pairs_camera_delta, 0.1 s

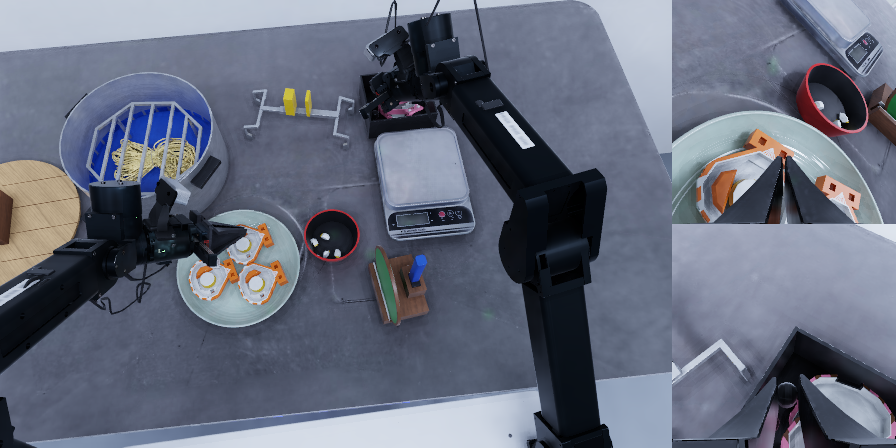R 75 -244 855, -44 -20 88, 76 -60 24, 12. L -155 14 756, 79 -11 60, 59 38 -71, 0. Camera 763, -2 -40 -92

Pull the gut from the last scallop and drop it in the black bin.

R: position x=-1 y=+3 z=+4 rotation rx=-0.4 ry=-0.2 rz=-0.4 grip=-12 | L: position x=+0 y=+0 z=+0 rotation rx=+0.1 ry=+0.2 rz=+0.1
